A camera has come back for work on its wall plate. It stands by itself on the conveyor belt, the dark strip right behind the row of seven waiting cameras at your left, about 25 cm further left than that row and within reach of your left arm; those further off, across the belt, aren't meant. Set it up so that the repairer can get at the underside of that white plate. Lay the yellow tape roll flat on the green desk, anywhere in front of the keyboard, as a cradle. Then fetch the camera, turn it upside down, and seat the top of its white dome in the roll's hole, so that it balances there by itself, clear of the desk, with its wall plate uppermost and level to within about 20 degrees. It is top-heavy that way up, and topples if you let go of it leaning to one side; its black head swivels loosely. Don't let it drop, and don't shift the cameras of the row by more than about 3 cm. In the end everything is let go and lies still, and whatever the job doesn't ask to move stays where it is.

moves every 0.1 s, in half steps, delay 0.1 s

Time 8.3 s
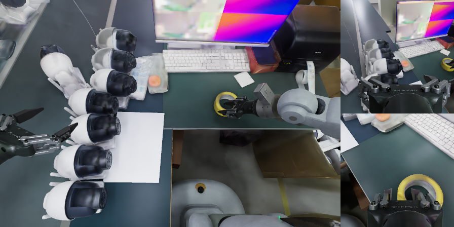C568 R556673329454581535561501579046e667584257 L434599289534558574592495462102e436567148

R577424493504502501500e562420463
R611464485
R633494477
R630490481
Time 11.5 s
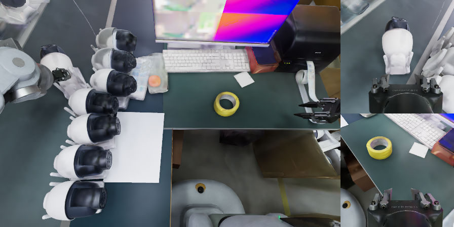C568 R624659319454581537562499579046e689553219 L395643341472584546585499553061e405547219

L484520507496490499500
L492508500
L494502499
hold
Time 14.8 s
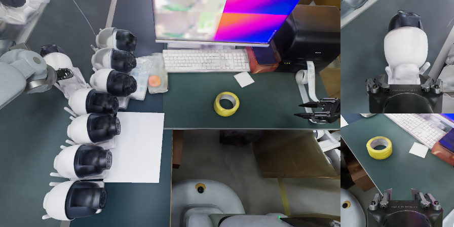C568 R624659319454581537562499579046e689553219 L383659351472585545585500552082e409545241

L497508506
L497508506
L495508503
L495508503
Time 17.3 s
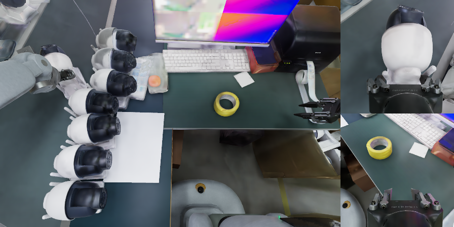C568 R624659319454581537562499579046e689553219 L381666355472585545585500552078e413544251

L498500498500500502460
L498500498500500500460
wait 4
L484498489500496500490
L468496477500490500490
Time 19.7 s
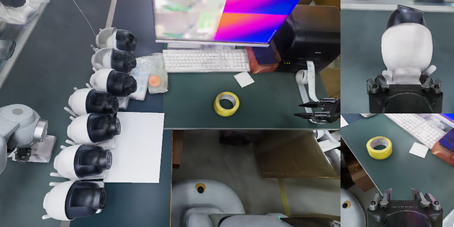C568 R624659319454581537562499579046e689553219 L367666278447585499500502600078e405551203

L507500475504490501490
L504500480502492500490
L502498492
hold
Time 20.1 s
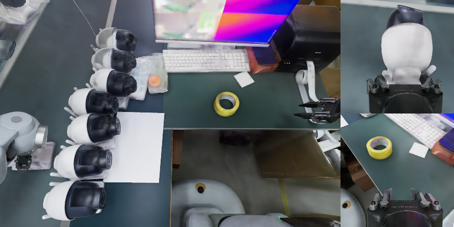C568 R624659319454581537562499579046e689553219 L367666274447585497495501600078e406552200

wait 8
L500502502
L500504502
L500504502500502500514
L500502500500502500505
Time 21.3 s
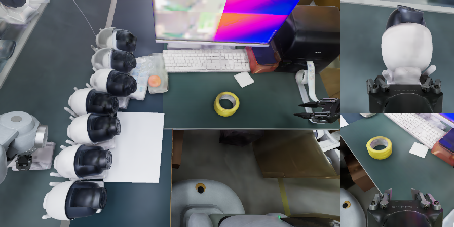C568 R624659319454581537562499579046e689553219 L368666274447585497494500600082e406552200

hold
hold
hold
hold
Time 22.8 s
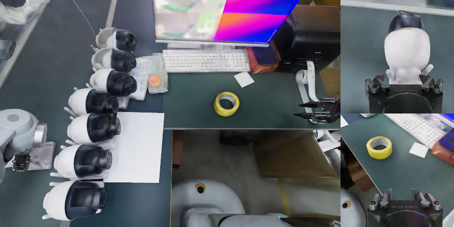C568 R624659319454581537562499579046e689553219 L372657273447585496494501600083e408553191

L533448476503532505500
L523474454503542505500
L514488458505550505500
L506496446503548507500
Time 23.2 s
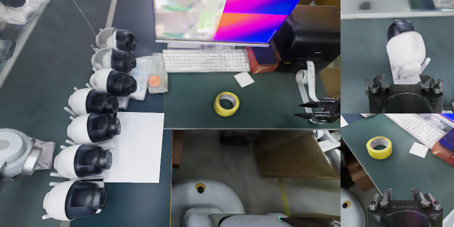C568 R624659319454581537562499579046e689553219 L375651265445581518529499596083e418552168

L506496450505548507500
L501500451507548507500e586490392
L497502451506546509500e591500401
L498512457512542511500
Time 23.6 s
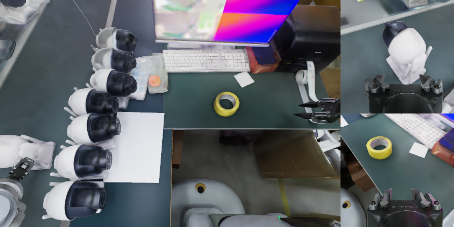C568 R624659319454581537562499579046e689553219 L376650257449577539559498581083e431548150

L492514460516542511500
L488524459518540512500e564520453
L483526462522538514500e556548462
L483530474528532514500
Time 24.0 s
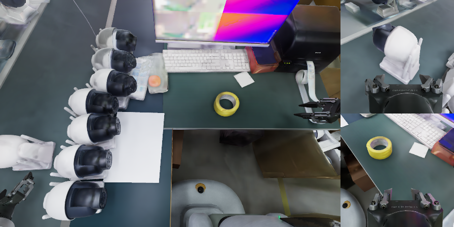C568 R624659319454581537562499579046e689553219 L376653252460564565582494556083e443551140

L476534477529530516500
L475538481532530514500
L473542481532530514500
L471542482531530516500
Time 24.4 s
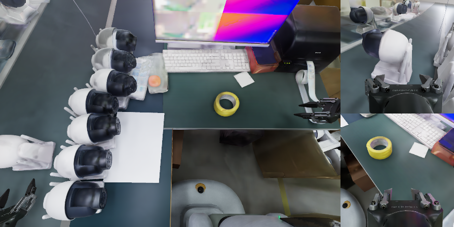C568 R624659319454581537562499579046e689553219 L375658250474541588595492532083e446566142

L471542484531528516500
L469540482526522513500e493628568
L469536484522518512500e494620582
L470522486518512510500
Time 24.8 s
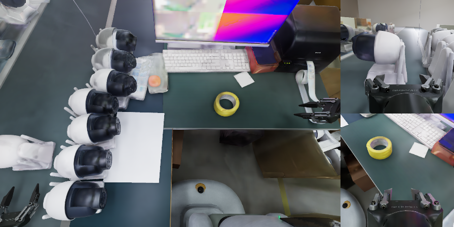C568 R624659319454581537562499579046e689553219 L374665249492519598600497508083e443587153

L472516488511506506500
L479508492
L486502497e502514511
L494496501
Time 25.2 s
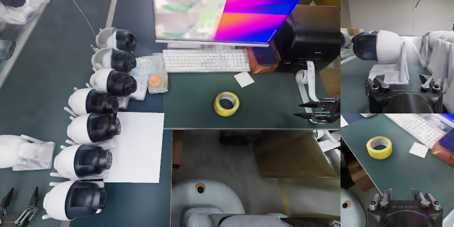C568 R624659319454581537562499579046e689553219 L371668247495515599600500505083e442597162

L495496503
L497496504
L497496504
L498496502
L498498502
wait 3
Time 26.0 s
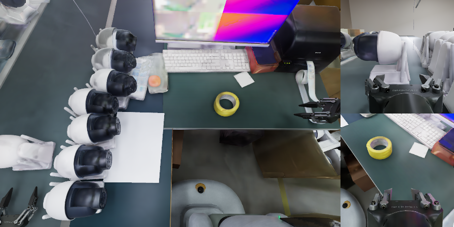C568 R624659319454581537562499579046e689553219 L370667248495514599600500505083e442598163

hold
L497504516
L495508534
L497512556500498500500
L497516567e503528527
L503512568e504530533
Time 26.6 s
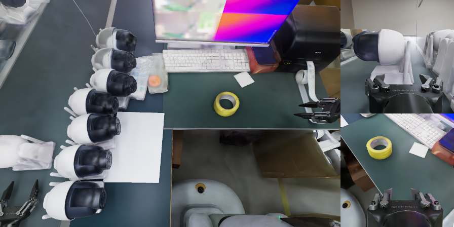C568 R624659319454581537562499579046e689553219 L369670259493514599600500507083e441601167

L496504560
L499506547
L501506545
L502508541
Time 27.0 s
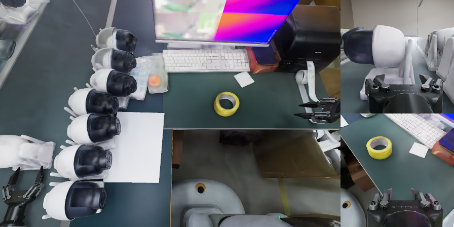C568 R624659319454581537562499579046e689553219 L368671268493514599600500508083e441605171

L500508541e505522527
L500508533e507522526
L497502528
L499506518
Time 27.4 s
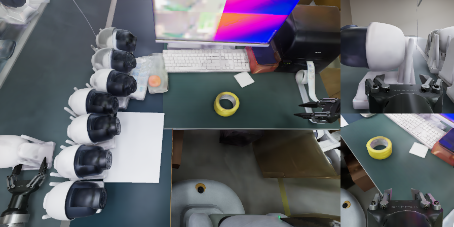C568 R624659319454581537562499579046e689553219 L368672275493513599600500507083e441607175

L501506515
L501504506500500500460
L502504502500500500460
L502504498500500500460
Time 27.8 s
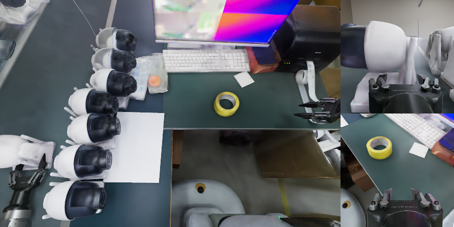C568 R624659319454581537562499579046e689553219 L368672277493513599600500507057e441608177

L498502498500500500460
L498502498498500500460
L498504498498500500460
hold
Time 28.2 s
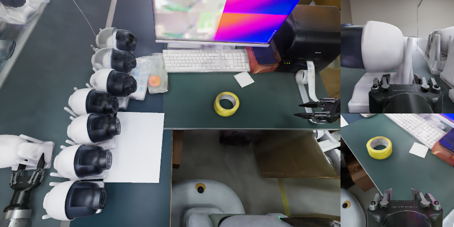C568 R624659319454581537562499579046e689553219 L368672277493513599600500507057e441607176

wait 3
L500472498
L500442498498502500490
L504392503498506502490
L503356515500508502490
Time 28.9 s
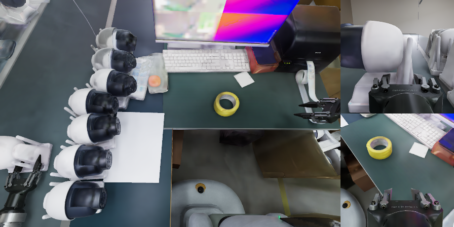C568 R624659319454581537562499579046e689553219 L367664275493517598600498507057e441602169

L509342516503512507490
L513346517502514509490e495442450
L513348515501514515490e495446460
L517348516504518523490
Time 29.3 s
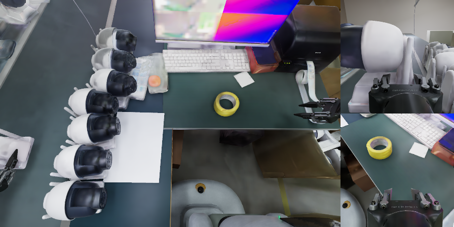C568 R624659319454581537562499579046e689553219 L367635276499518598600504501057e440589157

L525354517504522531490
L529356518505522536490
L549380522509520538490
L566404527510520541490
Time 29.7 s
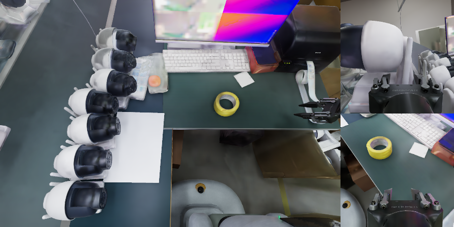C568 R624659319454581537562499579046e689553219 L372609278507516598595528488057e440582152

L584438531514518542490
L589456534518516542490
L597472535519516540490
L599472538519516540490
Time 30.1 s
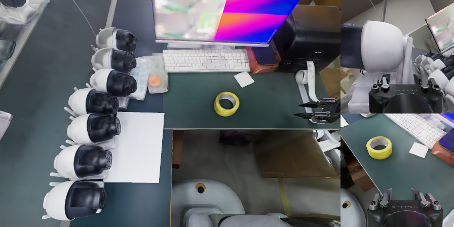C568 R624659319454581537562499579046e689553219 L388602283514511598581557482057e445585150

L601472536519516540490e547568511
L599470536519516538490e551580520
L597464537521516539490
L597466535521514541490
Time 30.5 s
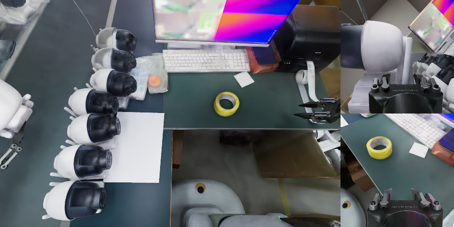C568 R624659319454581537562499579046e689553219 L406599290522505597558579483057e455598153

L599472534521514541490
L601474534521516539490e575608574
L603472538514510535490e605640620
L558470528514506521490e631662760
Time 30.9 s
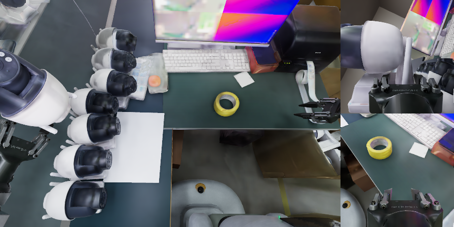C568 R624659319454581537562499579046e689553219 L426599297529504596533593486057e469616168

L523470507511506508490
L500480502510502500490e555566670
L495486503508498500490e524522576
L498488500
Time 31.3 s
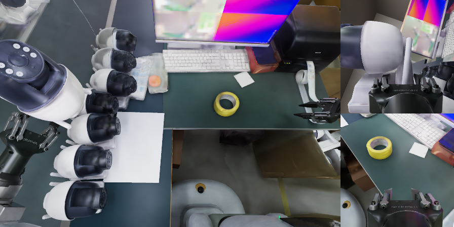C568 R624659319454581537562499579046e689553219 L428596298531501595530595490057e481632195

L502494498
L502494498
L502492500
L502494500
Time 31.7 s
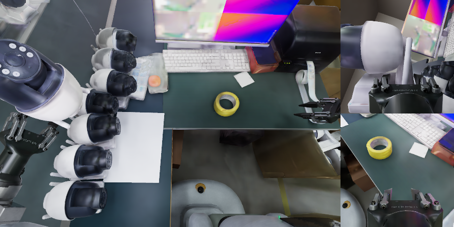C568 R624659319454581537562499579046e689553219 L428595297530500595530595490057e482632196

L502496500
hold
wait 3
L525496517495500505490
L551494532490500508490
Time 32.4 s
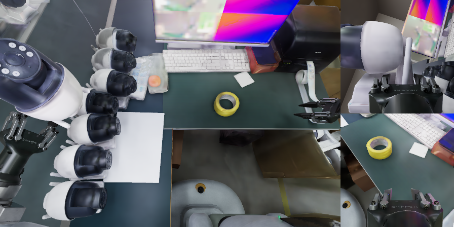C568 R624659319454581537562499579046e689553219 L429595298530502595528595489057e483632197

L587488554487502514490e518500489
L607486568484502519490e515498485
L625490567491506525490
L626492563499508526490
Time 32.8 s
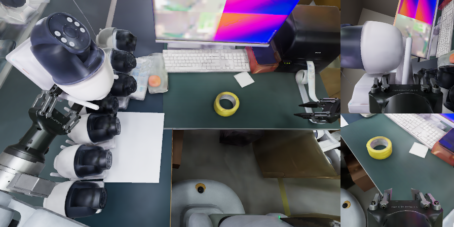C568 R624659319454581537562499579046e689553219 L452595313529517594513597478057e488632194

L622502554513510529490e536488440
L619508546524514533490e488464355
L621538530526518536490e456448337
L623538526530520534490e446446371
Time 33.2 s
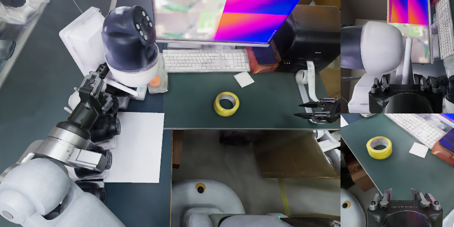C568 R624659319454581537562499579046e689553219 L468596321531511594493599491057e491629185

L626542524534522535490e463460415
L626548524534522537490e480478455
L624548524534522535490
L615544525532520533490
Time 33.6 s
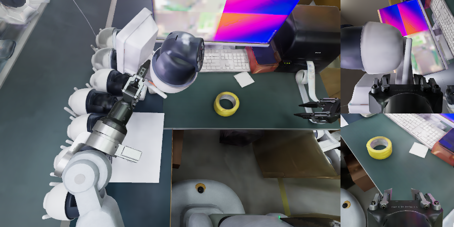C568 R624659319454581537562499579046e689553219 L491602326542498591467593518057e482624173

L601540526529518530490e409488507
L595536527529516530490e382486520
L598546521526516532490
L599544523527516530490
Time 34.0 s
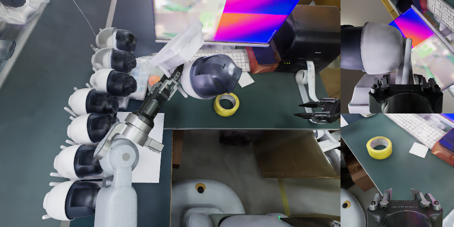C568 R624659319454581537562499579046e689553219 L511609332554489583450576542057e469623178

L595536527531516530490e448510567
L593538526530516532490e447508575
L593542526528516532490
L595540527529516530490
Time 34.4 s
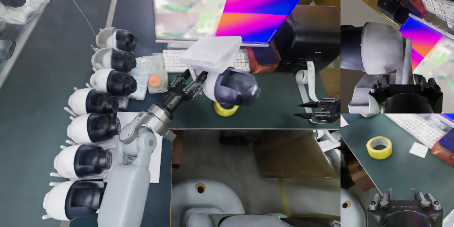C568 R624659319454581537562499579046e689553219 L530615337566485574441551563057e462626191

L592544528530514532490
L592552528530512532490
L581566524525510527490e498508573
L570578520522506525490e495502566
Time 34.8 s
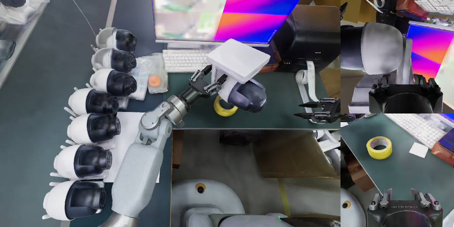C568 R624659319454581537562499579046e689553219 L549624342576485564440522577057e463629206

L546584515515502519490
L533574510508500512490
L521554508505498507490e492498529
L515536505503498505490e480492529
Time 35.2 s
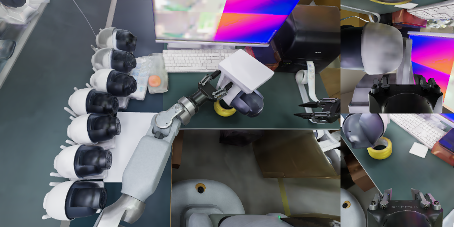C568 R624659319454581537562499579046e689553219 L556639345577488562438509578057e462629215

L507518503
L504506501
hold
hold
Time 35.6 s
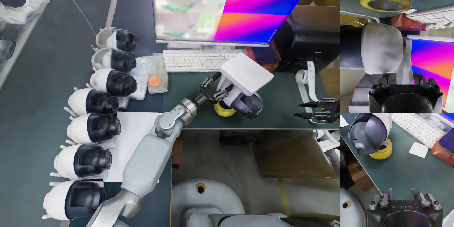C568 R624659319454581537562499579046e689553219 L557640345577489562438508578057e461628217

L500502502
L500508502
L498510502
L500510500502500500490e483492515
L500508500e480492519
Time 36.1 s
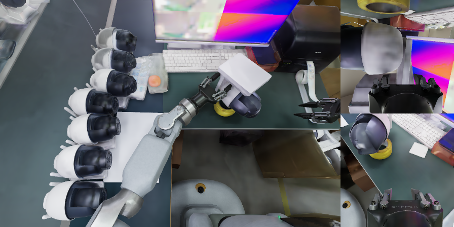C568 R624659319454581537562499579046e689553219 L556642346577488563438507578057e460628218

L498510500
L498510502
L498510502502500498490
L500508502
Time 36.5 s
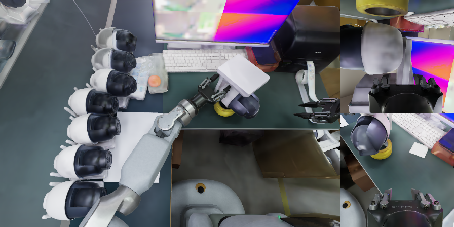C568 R624659319454581537562499579046e689553219 L555644346577488562438506578057e458627220

L500510502e494496511
L500508502e492496511
L498510502
L498510502
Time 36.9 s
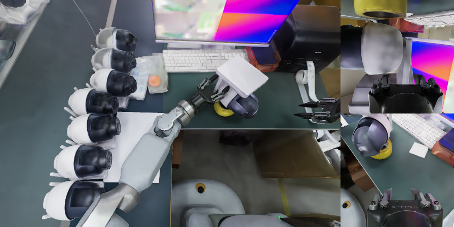C568 R624659319454581537562499579046e689553219 L555646346577488562438506578057e458627221

L498508502502500500490
L500506502
L502508498
L502508498
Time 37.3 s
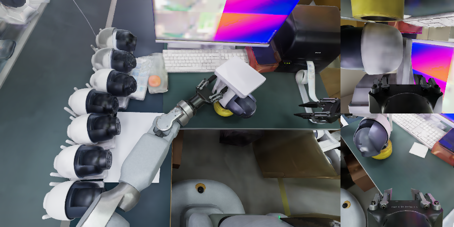C568 R624659319454581537562499579046e689553219 L554647347577487563438506578056e458627222

L504510499
L504508499
L505508497
L505510497
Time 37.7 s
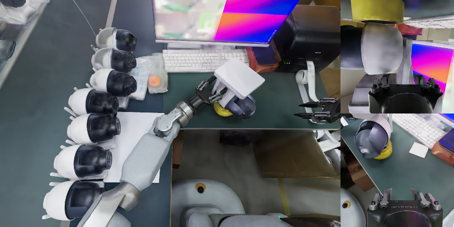C568 R624659319454581537562499579046e689553219 L554649347577487562438506578056e459627222

L504508499
L502506498
L502506498
L504510499
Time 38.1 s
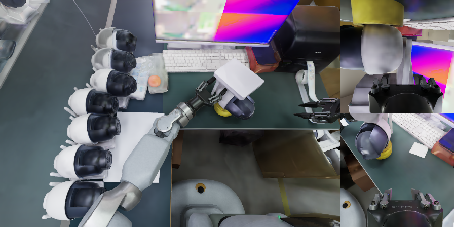C568 R624659319454581537562499579046e689553219 L554650347577487562438506578056e459627222

L504510499
L505512497
L503514494
L503516494
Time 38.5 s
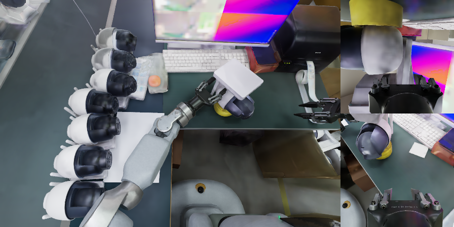C568 R624659319454581537562499579046e689553219 L554651347577486563438505578056e460628223

L505518495
L505518495
L500500500500500500490
hold
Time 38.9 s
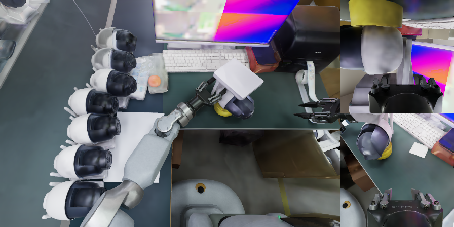C568 R624659319454581537562499579046e689553219 L554651347577486562438505578056e461628223

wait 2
L501504496
L502504492
L503504493500500500516
L503504493500500500516
L503504494500500500514
L503508494
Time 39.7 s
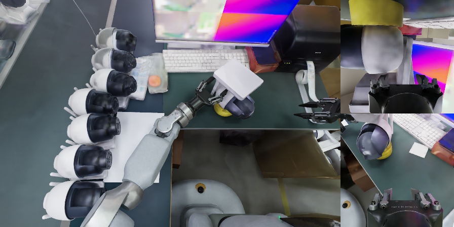C568 R624659319454581537562499579046e689553219 L554650347577485563437505578070e461628223

L503508496
L501508496
L500508498
L500506498
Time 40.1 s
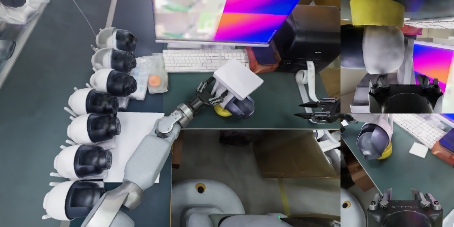C568 R624659319454581537562499579046e689553219 L554651347577485563437505578071e461628223

hold
hold
hold
L493500495
L488500489
